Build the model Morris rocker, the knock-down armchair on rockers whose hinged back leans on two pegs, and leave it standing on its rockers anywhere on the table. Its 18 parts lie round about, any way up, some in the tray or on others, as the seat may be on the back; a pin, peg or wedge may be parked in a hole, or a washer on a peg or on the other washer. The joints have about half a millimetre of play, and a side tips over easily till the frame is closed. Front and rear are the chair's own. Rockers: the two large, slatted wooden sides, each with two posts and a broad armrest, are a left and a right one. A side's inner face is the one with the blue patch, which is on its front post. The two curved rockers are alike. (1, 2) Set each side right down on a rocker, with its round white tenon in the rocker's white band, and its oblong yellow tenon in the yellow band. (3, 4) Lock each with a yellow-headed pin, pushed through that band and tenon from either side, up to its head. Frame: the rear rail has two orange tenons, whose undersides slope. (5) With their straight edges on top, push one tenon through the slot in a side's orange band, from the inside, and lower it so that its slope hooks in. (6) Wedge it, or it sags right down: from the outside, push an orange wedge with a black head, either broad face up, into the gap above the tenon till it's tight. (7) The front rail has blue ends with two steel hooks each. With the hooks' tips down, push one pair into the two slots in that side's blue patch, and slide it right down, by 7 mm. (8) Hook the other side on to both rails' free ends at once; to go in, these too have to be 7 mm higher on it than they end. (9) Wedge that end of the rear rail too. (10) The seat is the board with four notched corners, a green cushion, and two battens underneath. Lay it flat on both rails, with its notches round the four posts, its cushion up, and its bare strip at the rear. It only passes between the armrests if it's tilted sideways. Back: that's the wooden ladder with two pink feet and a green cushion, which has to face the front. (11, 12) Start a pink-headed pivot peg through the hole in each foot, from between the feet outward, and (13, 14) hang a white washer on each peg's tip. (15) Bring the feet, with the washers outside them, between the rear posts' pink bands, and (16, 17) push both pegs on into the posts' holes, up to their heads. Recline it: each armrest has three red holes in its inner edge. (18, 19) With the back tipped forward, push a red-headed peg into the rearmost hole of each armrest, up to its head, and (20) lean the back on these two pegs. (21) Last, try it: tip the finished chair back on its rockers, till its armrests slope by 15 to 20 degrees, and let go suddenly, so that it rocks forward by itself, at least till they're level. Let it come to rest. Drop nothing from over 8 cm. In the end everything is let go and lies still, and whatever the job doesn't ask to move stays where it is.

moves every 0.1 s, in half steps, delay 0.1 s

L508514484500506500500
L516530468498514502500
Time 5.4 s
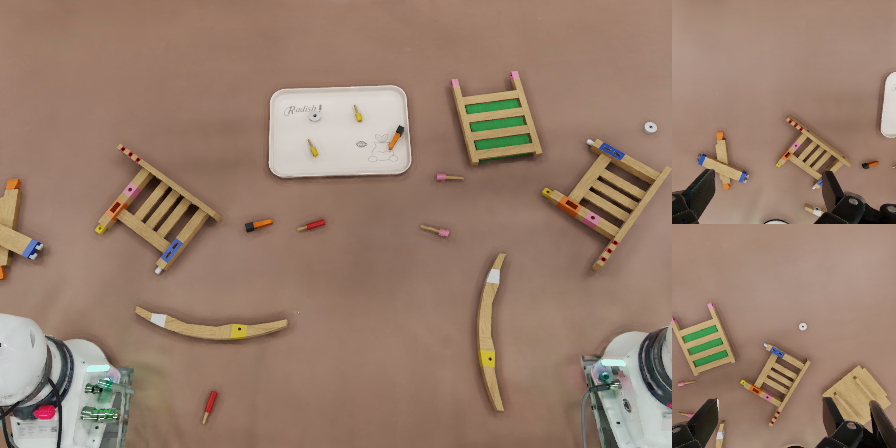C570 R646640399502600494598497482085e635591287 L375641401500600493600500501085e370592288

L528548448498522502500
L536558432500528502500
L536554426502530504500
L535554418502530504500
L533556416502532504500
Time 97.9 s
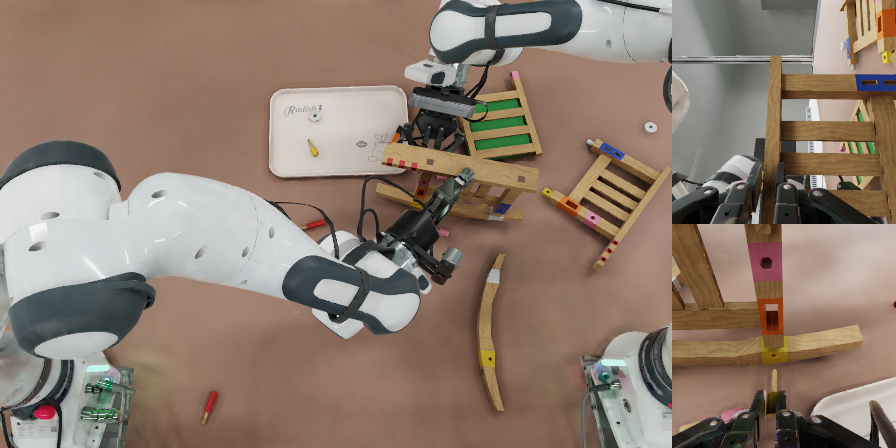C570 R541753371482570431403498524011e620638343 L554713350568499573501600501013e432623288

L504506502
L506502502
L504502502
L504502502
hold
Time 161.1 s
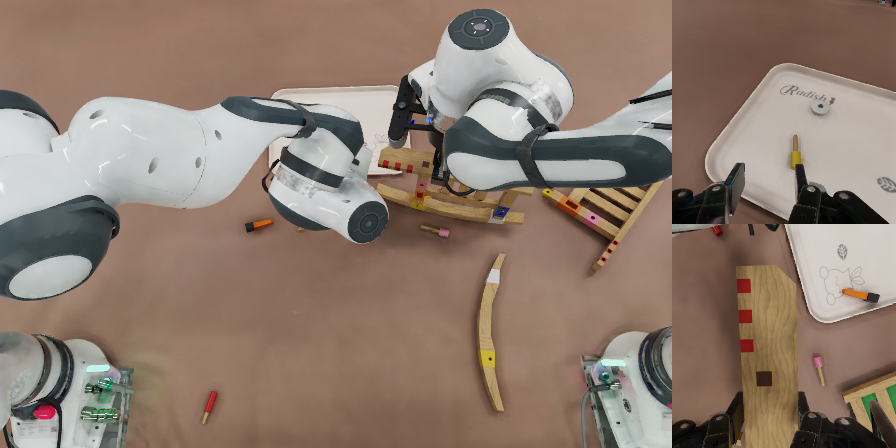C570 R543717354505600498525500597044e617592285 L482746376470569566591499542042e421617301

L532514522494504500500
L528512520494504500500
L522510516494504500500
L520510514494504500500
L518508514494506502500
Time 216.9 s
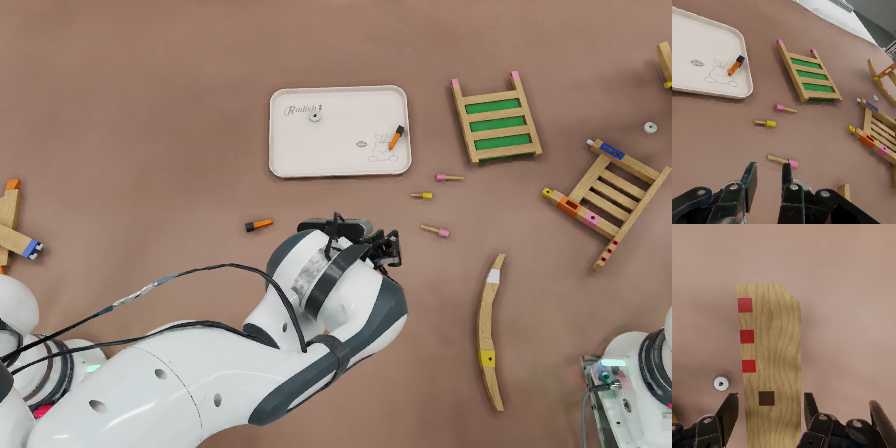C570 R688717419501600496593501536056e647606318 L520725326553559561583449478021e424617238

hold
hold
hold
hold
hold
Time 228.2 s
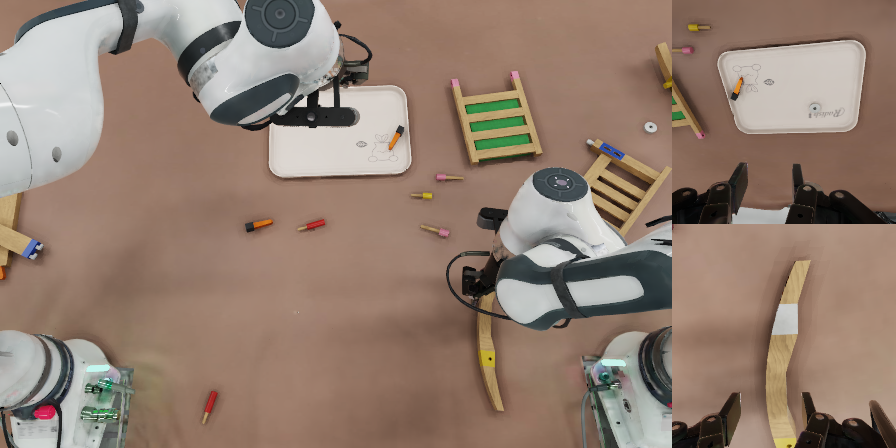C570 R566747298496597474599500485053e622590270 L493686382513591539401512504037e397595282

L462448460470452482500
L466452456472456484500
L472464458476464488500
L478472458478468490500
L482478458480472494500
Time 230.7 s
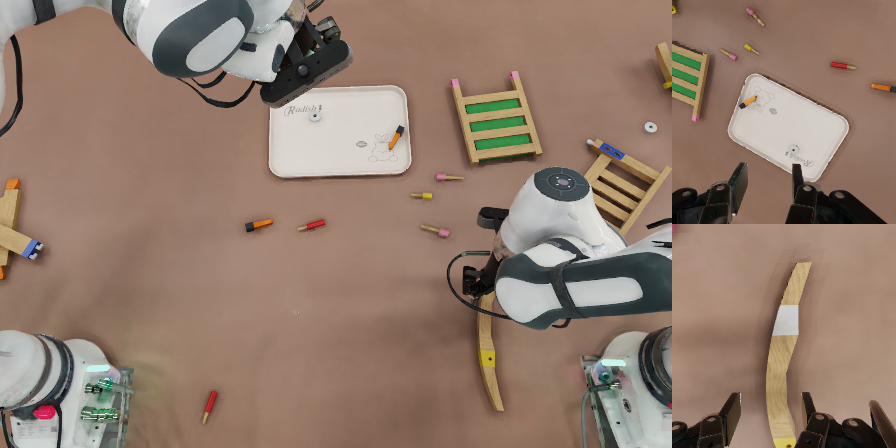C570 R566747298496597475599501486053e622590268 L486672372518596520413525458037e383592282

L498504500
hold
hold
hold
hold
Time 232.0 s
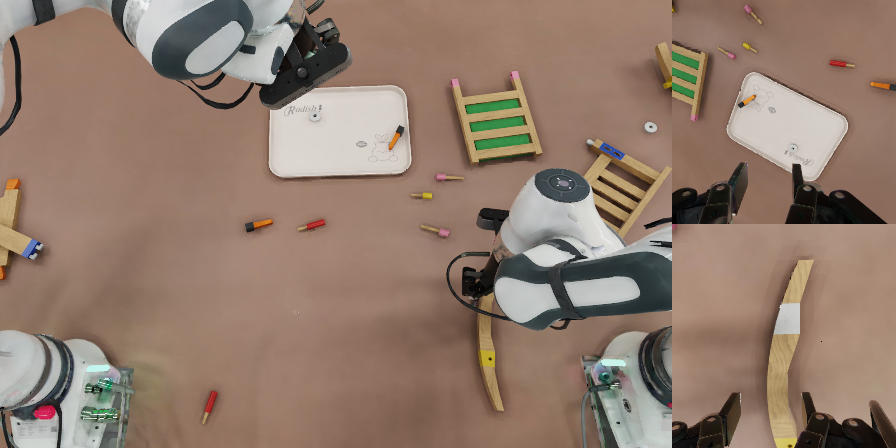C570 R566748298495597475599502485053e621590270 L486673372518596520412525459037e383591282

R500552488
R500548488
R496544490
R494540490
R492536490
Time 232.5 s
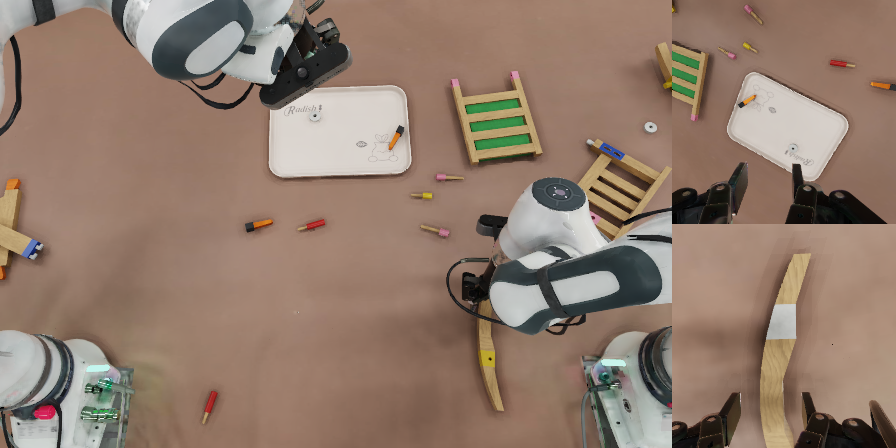C570 R567753297495597475599501485053e617591275 L486673372518596520412525459037e383591282

R490532490
R490532492
R488528492
R488528492
R488526492
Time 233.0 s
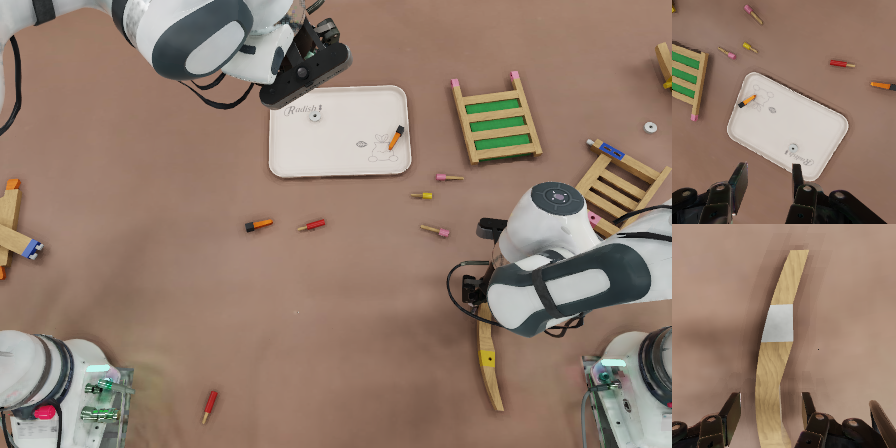C570 R567755296495597475599501485053e615591277 L486673372518596520412525459037e383591282

R486524494
R486522494
R486520494
R486520494
R488520492
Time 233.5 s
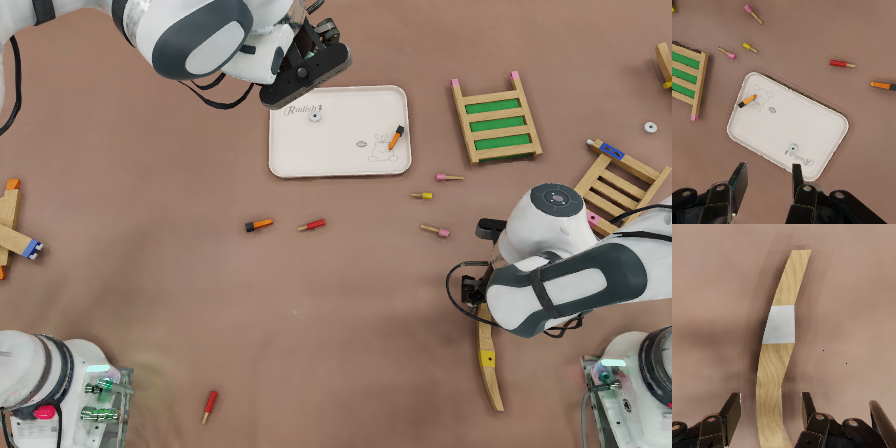C570 R566756296495597475599501486053e614592279 L486673372518596520412525459037e383591282

R494518490
R498514494
R502506498
hold
R504496504
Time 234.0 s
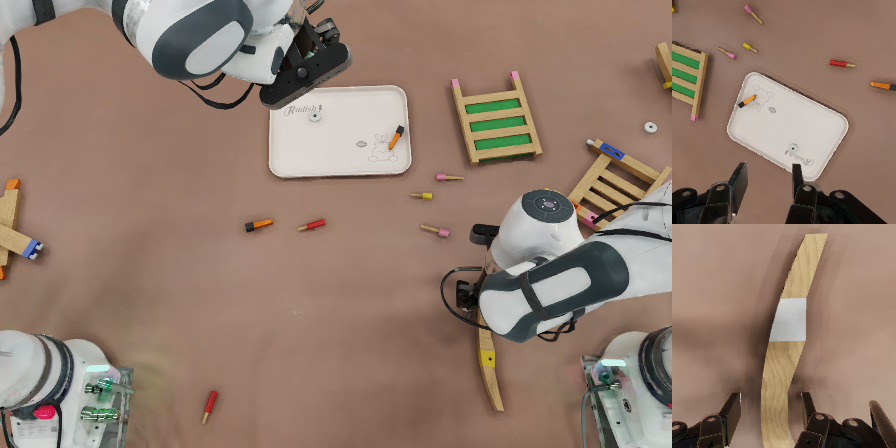C570 R565759295496596474599501486053e611593282 L486673372518596520412525459037e383591282

R504494504
R502494502
R502494502
R502494500
R502494500
R502494500
R502494500
R502494502502500500460
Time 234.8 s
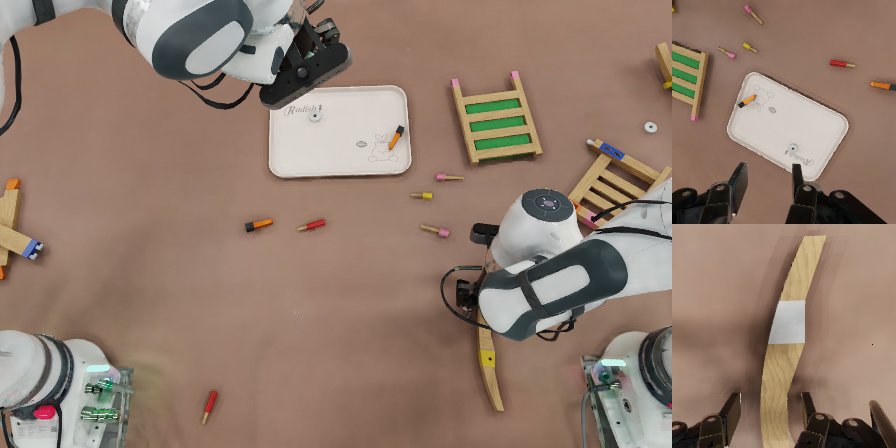C570 R565759295496596474599501486053e611593283 L486673372518596520412525459037e383591282

R502494502502500500460
R504494500500500500460
R504496500500500498462
R506498498500500498476
R508500496500500498479
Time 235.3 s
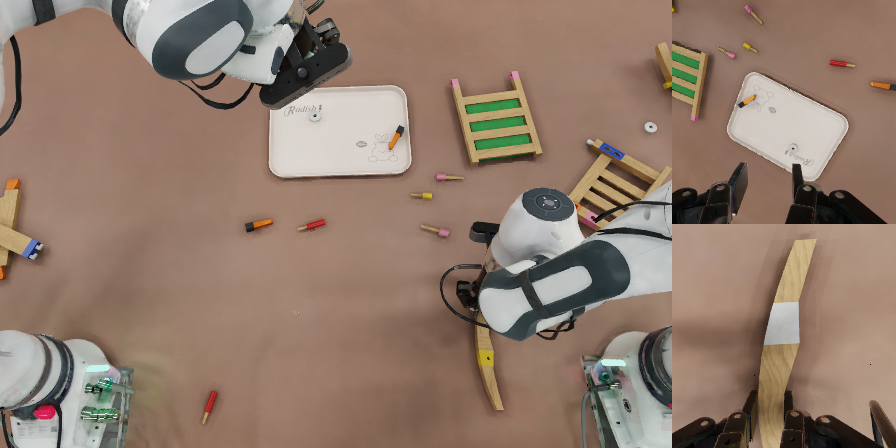C570 R565758296495597475599501486022e611593282 L486673372518596520412525459037e383591282

R508500496500500498479
R506500496500500498479
R504500498
hold
hold
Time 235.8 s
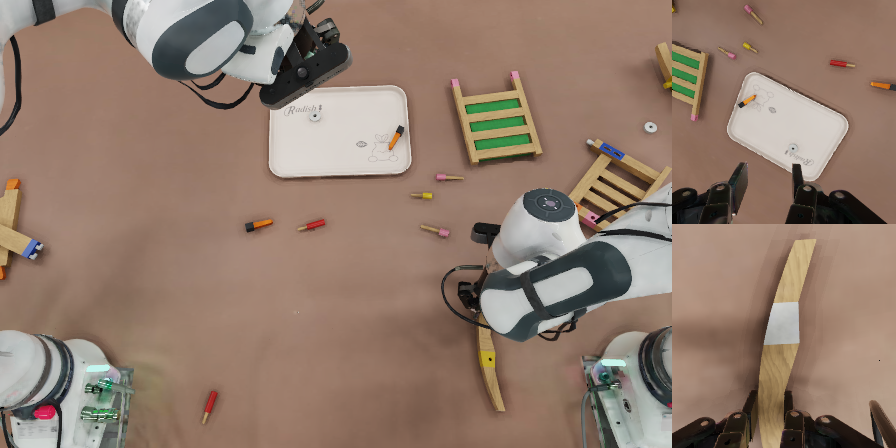C570 R565758295496597475599501485022e611593282 L486673372518596520412525459037e383591282

hold
hold
hold
hold
hold
R500496500 L478504502498494502500
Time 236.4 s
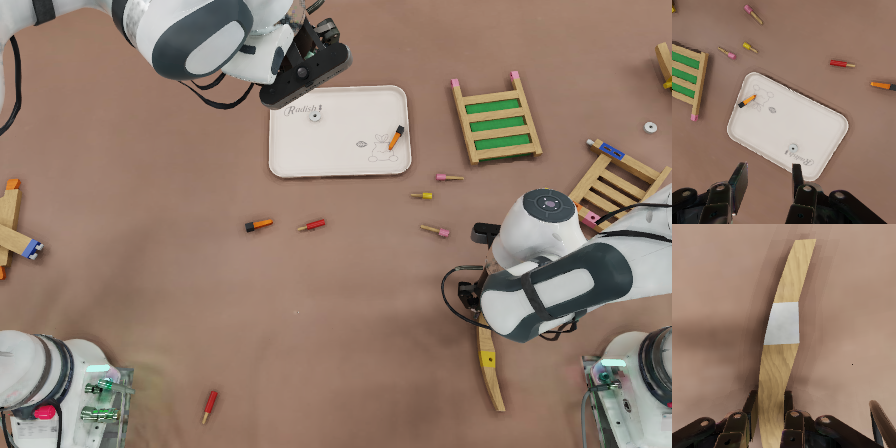C570 R565758295496597475599500486022e612593281 L486673372518596520412525459037e383591282

R500494500 L456506504498490502500
R500488500 L428512504496486502500
R500482502 L406514497492484502500
R502480502 L406512493492486500500
R502472504 L400510489490486498500
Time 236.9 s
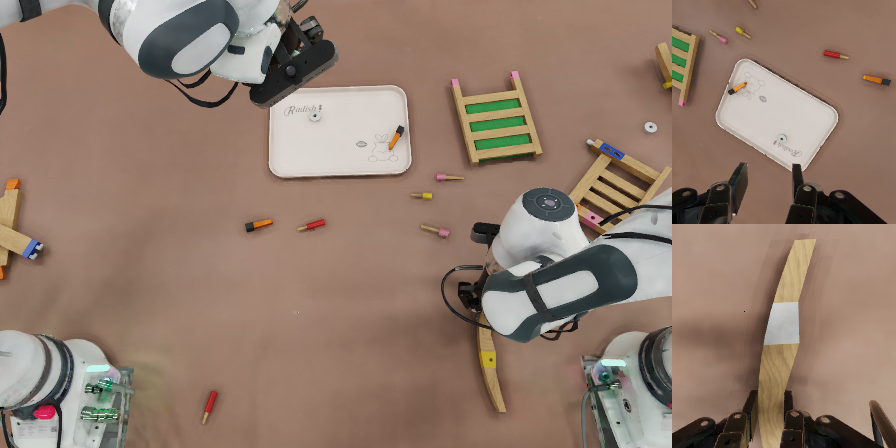C570 R565757295496597474599500486022e613592279 L476675374514597521416523451037e378591282

R502466504 L396510487490484500500
R500462504 L396510487490484500500
R496458510496506500490 L394510487490482500500
R490454516494510502490 L394512487490482500500
R488454522492512502490 L396512487492482500500
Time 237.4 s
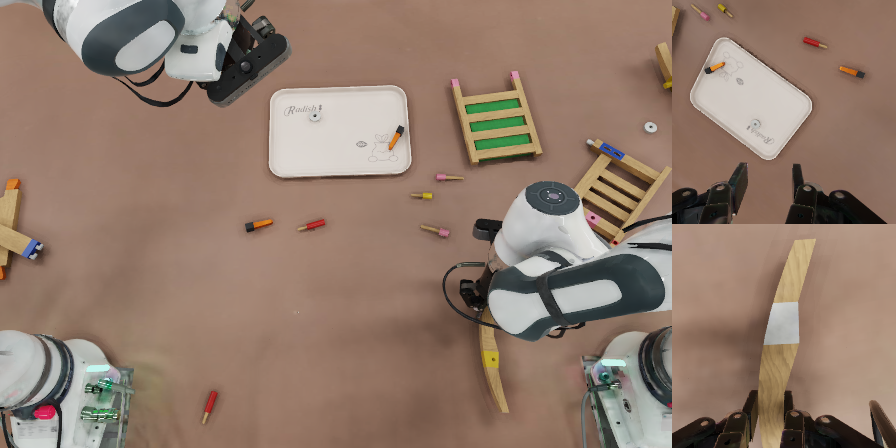C570 R565750294496596473599499484022e618590272 L459677375511598519422520441037e366590281

R476460532488516502490 L396512487492482500500
R466464540482520502490 L394510487492482500500e432506474
R456470546478524504490 L398508487492484502500e438506472
R450474552474528504490 L396508489492482502500
R446478554474528504490 L396508489492482502500
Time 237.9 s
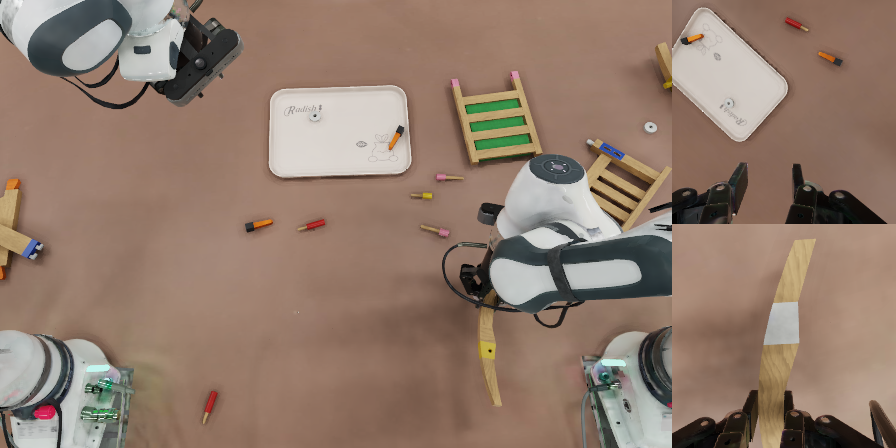C570 R563743298493594466596497473022e622590270 L441681376508598516429517432037e355591279

R444484552472528504490 L400506487494482502500
R442490552470528504490 L400506487494482502500
R440496554468530504490 L398506485494482502500
R440500554468530504490 L400506485492482500500
R436500556468530504490 L398506487492482500500
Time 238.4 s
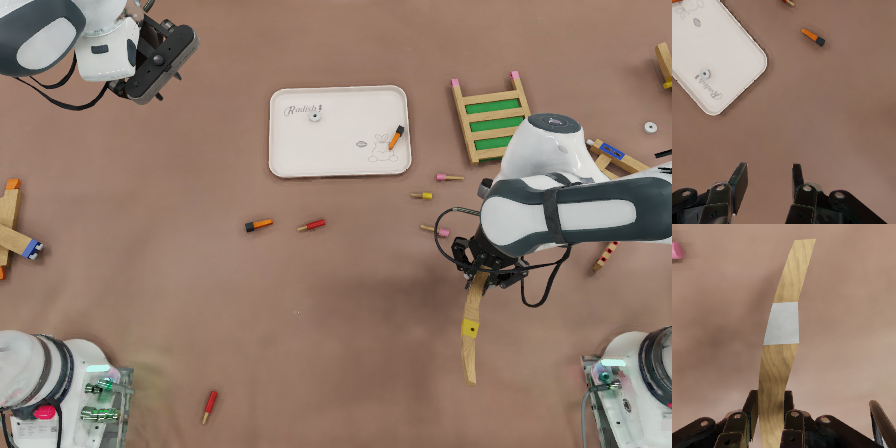C570 R557737305486588455590493457022e621590275 L423683376504599514437514423037e347593275

R434500556468532506490 L396508489492482500500
R434498556468532506490 L398508489494482500500
R430496558466534508490 L398508489494482500500
R426494560464536510490 L398508489494480500500e468510460
R428496558468534510490 L410506487494482500500e474510464
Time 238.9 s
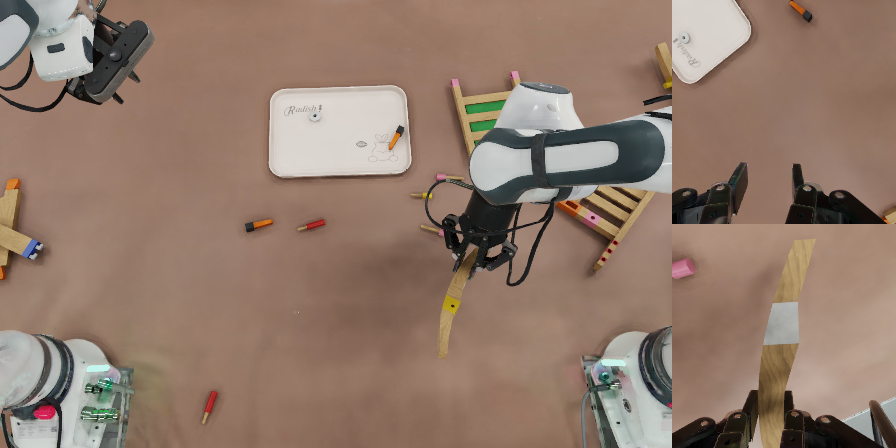C570 R551733311479581445582484445022e618592284 L405686377502599511447511416037e341594271

R422494565466538510490 L416504489494484502500
R416490569462544510490 L422502489494486502500
R412486575458548512490 L446500490496492502500
R409486583456550512490 L466496488
R411488587456550512490 L484494486
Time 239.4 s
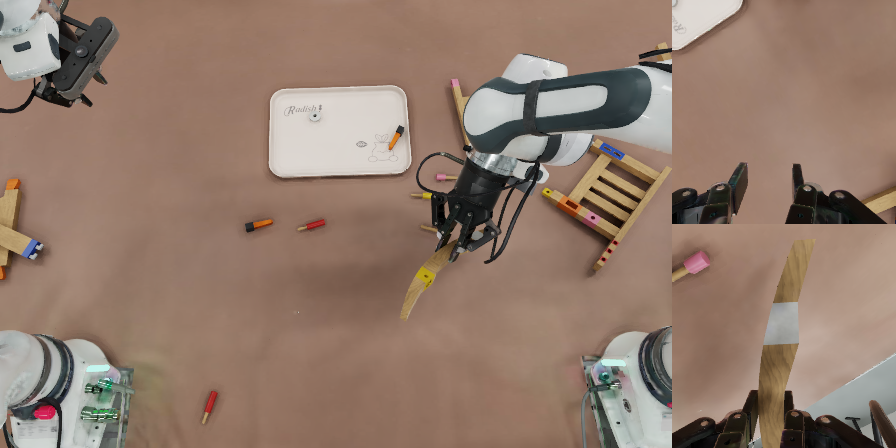C570 R542727319465570437568472432022e616594293 L393688377500600509454508412037e339595267

R411488589456550512490 L490494486
R411488589456550512490 L490492488
R411488591458550512490 L490492488
R413488593458550512490 L492492490
R415488595458552512490 L494492492
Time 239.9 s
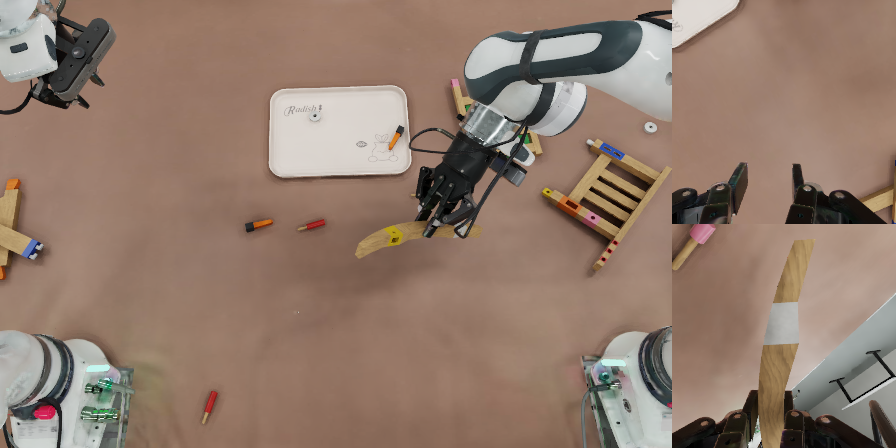C570 R530721329447554435548456424022e615598303 L393688376500600508454508412037e338595267

R417488595458552510490 L496494494
R419488597458552510490
R421488599458552510490
R421488601460552512490
R423488604460552512490 L502504502
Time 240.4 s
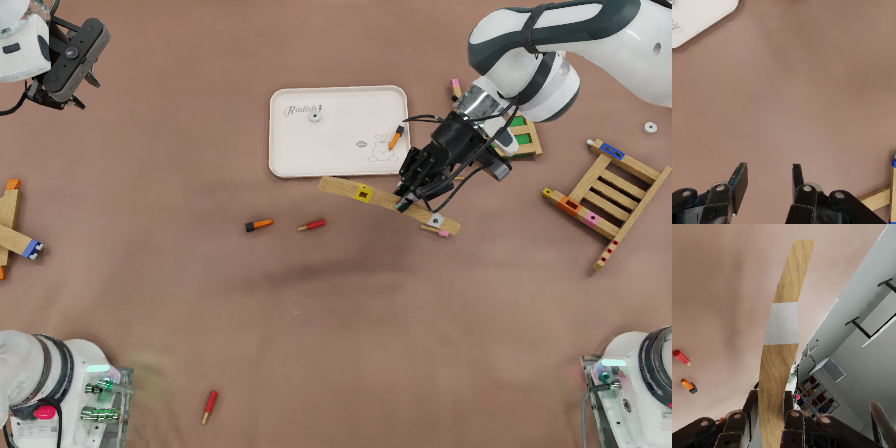C570 R519714339430540441528439426022e614601308 L392687375501600508454508412037e337596265

R425490604460552510490 L500502504
R427490606458552510490 L500502504
R427490606458554510490 L500502504
R429492608460554510490 L500502504
R429494608460554508490 L500502504
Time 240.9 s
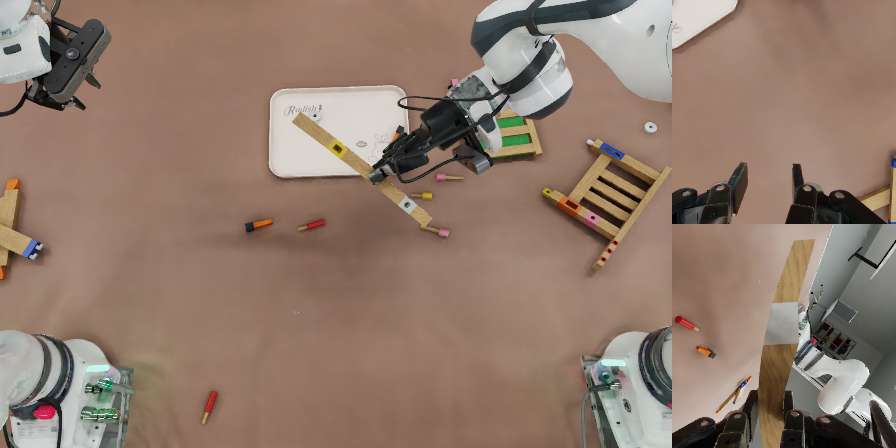C570 R508707349415526454511423437022e613603311 L392687375501600508454508412037e337596265

R433500610462554506490 L522502504500504500500
R435502610462554504490 L544500504502508500500
R445510602470546504490 L574500502504514498500
R455516592474540504490 L598502505504518498500
R465522582480534504490 L600506505504516496500
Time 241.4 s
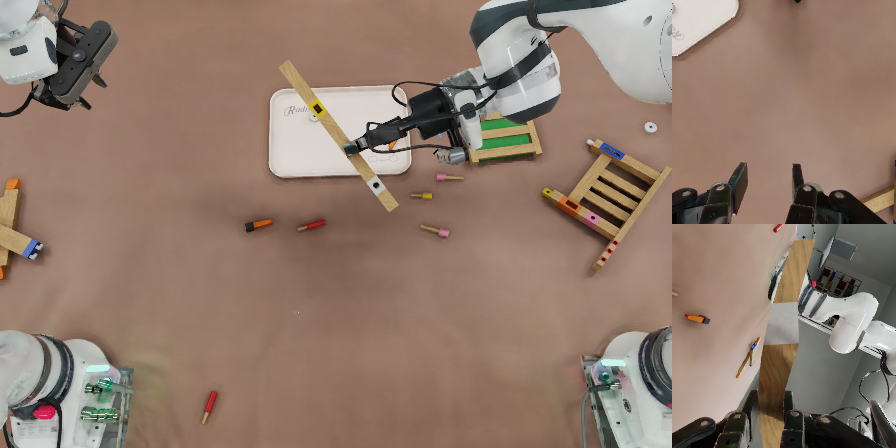C570 R499701358406517470499412453022e613604311 L398686375501599510449510414037e338595266

R476528574486528504490 L606508505502516496516
R484534566492522502490 L608506505502516496516
R488536562494518502490 L610502505502516494516
R488538560496518502490 L614498507502516494505
R488538560496518502490 L616496509500516494500
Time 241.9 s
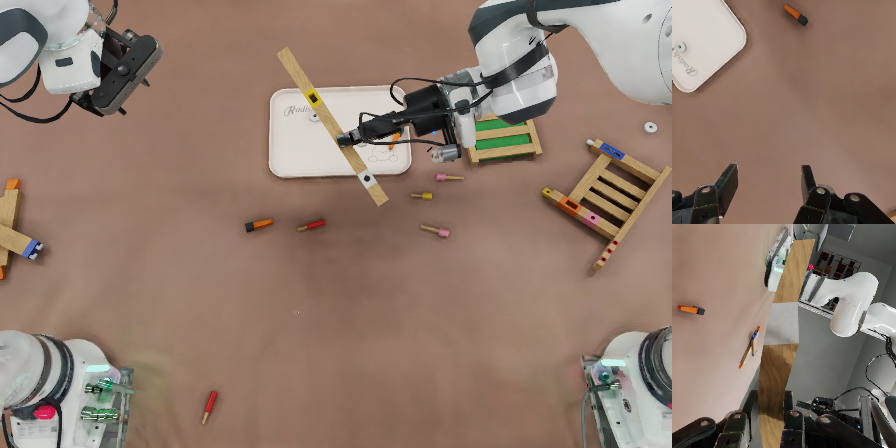C570 R497700360405516473497410456022e612604312 L415687374503599514440513421053e343594271

R488538560496518502490 L614496511500516494500
R492536550496514502490 L616496513502518496500
R496534532496508502490 L616496515502520496500
R498532514 L614496513502520496500
R500524502 L616498513502520496500
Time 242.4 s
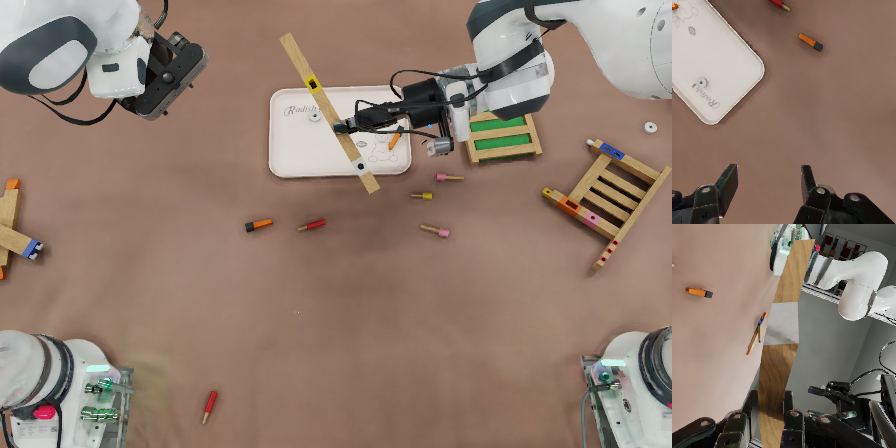C570 R496703368403515480495409459022e612606315 L433687373506599516432516429053e351592276

R500512494 L616498513502520496500
R500500492 L614498513502520496500
R502492494 L616496515502520496500
R502490496 L618496515504520496500
R504492496 L616496515504520496500
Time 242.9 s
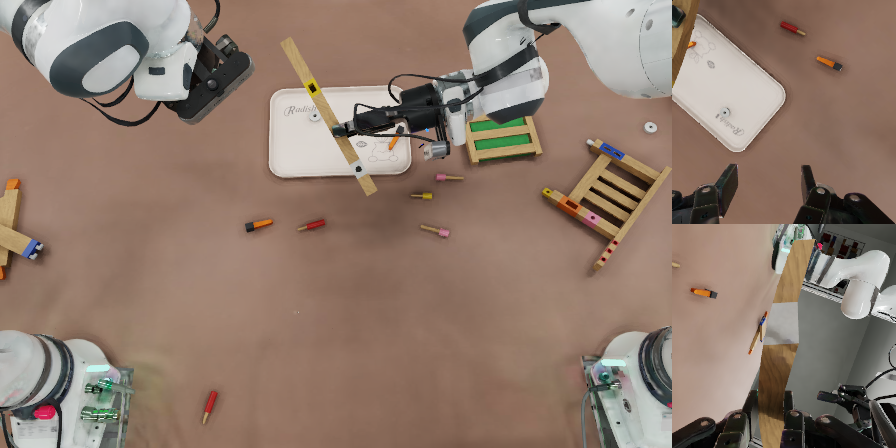C570 R495705368403514480495409459022e612608317 L451686373510598517424519438053e362590280

R506494494 L618498513504520496500
R506496494 L618498513504520496500
R506496494 L616498513504518496500
R506498494 L612498515504518496500
R506500494 L604498515504516498500
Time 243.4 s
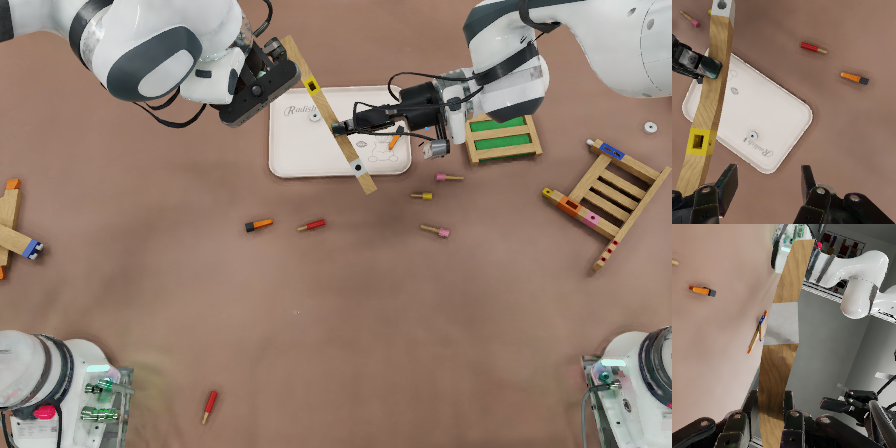C570 R495704368403514480495409458022e612608317 L469686372513597519418521447053e375591282

R506502492 L592498515504516498500
R506504492 L580498515502512496500
R504504494 L566496514502510496500
R504502496 L556496512502508496500
L550496512500508496500
